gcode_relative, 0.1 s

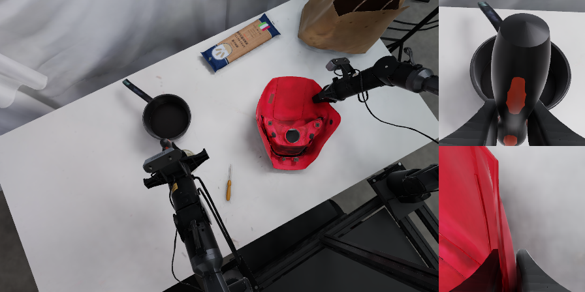R 356 -222 71, 25 46 -85, -8 -87 -49, 8. L 401 265 221, 81 -7 -58, -5 -100 6, 19. Camera 233 214 896, 17 -9 -98, -49 -87 0

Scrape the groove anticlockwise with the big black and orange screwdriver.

T1 G91 G1 X0.0 Y0.0 Z0.0 A0.0 B0.0 C0.0 S0.0
T2 G91 G1 X11.7 Y4.1 Z0.0 A-1.5 B1.3 C1.2 S0.0
